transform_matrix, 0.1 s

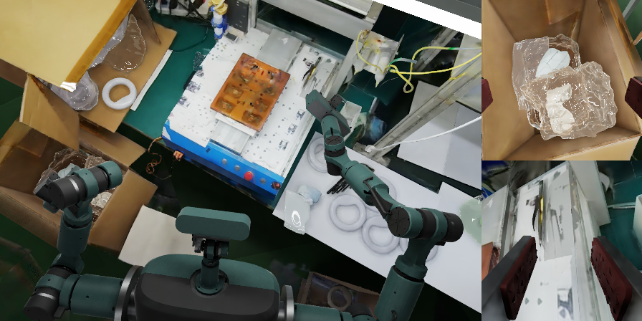R 664 -273 262, 77 -1 -64, -39 -80 -45, 34. L 314 584 106, 34 55 -76, 85 -53 1, 86. Camera 132 -67 1275, 28 4 -96, 13 -99 0
right matrix: 0.509 -0.391 0.766 0.664 -0.600 -0.800 -0.010 -0.273 0.617 -0.455 -0.642 0.262; gripper: 0.034
left matrix: 0.399 0.850 0.343 0.314 0.652 -0.526 0.546 0.584 0.645 0.006 -0.764 0.106; gripper: 0.086

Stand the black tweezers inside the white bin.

right matrix: 0.618 -0.234 0.750 0.684 -0.359 -0.933 0.005 -0.254 0.699 -0.273 -0.661 0.257
left matrix: 0.400 0.849 0.345 0.314 0.652 -0.528 0.545 0.584 0.645 0.007 -0.764 0.106; gripper: 0.085
